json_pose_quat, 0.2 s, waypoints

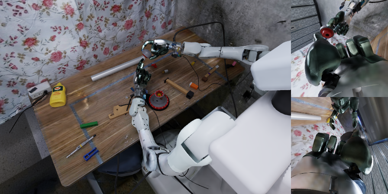R 580 0 319, -11 99 -8, -95 -12 -28, 57, tips 37 -124 246, 39 -197 247, 37 -138 147, 59 -137 142, 72 -143 123. L 574 29 275, 7 -55 83, 72 -55 -42, 75, tips -42 130 233, -40 219 230, -9 153 138, 12 156 132, 27 165 118. Camera -57 482 1002, 47 -35 -81, -59 -80 0
{"right": {"position": [0.580, 0.000, 0.319], "rotation": [0.520, -0.609, 0.409, 0.437], "gripper": 0.057, "thumb": [0.037, -0.124, 0.246], "index": [0.039, -0.197, 0.247], "middle": [0.037, -0.138, 0.147], "ring": [0.059, -0.137, 0.142], "little": [0.072, -0.143, 0.123]}, "left": {"position": [0.574, 0.029, 0.275], "rotation": [0.385, 0.081, 0.277, -0.876], "gripper": 0.075, "thumb": [-0.042, 0.130, 0.233], "index": [-0.040, 0.219, 0.230], "middle": [-0.009, 0.153, 0.138], "ring": [0.012, 0.156, 0.132], "little": [0.027, 0.165, 0.118]}}

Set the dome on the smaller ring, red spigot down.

{"right": {"position": [0.551, -0.003, 0.306], "rotation": [0.464, -0.656, 0.420, 0.421], "gripper": 0.013, "index": [0.039, -0.196, 0.247]}, "left": {"position": [0.575, 0.030, 0.278], "rotation": [0.387, 0.083, 0.276, -0.876], "gripper": 0.078, "thumb": [-0.042, 0.131, 0.233]}}
